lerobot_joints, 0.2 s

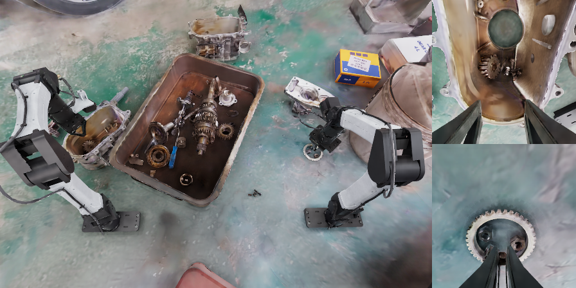R joints 2 94 55 -50 1 52, 272 -392 40, 2 -1 -100, -76 -65 -1, 10. L joints 21 99 93 -84 0 57, 291 511 178, -1 0 -100, -58 -81 1, 44. Camera -170 23 928, 47 0 -88, -2 -100 0
{"right_j1.pos": 2.0, "right_j2.pos": 94.1, "right_j3.pos": 55.0, "right_j4.pos": -49.8, "right_j5.pos": 0.6, "right_j6.pos": 51.5, "right_grip.pos": 10, "left_j1.pos": 21.0, "left_j2.pos": 99.5, "left_j3.pos": 93.3, "left_j4.pos": -84.3, "left_j5.pos": 0.0, "left_j6.pos": 56.8, "left_grip.pos": 45}

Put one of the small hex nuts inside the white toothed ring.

{"right_j1.pos": 1.9, "right_j2.pos": 94.1, "right_j3.pos": 55.3, "right_j4.pos": -49.9, "right_j5.pos": 0.0, "right_j6.pos": 50.9, "right_grip.pos": 0, "left_j1.pos": 21.0, "left_j2.pos": 99.5, "left_j3.pos": 93.3, "left_j4.pos": -84.3, "left_j5.pos": 0.0, "left_j6.pos": 56.8, "left_grip.pos": 44}
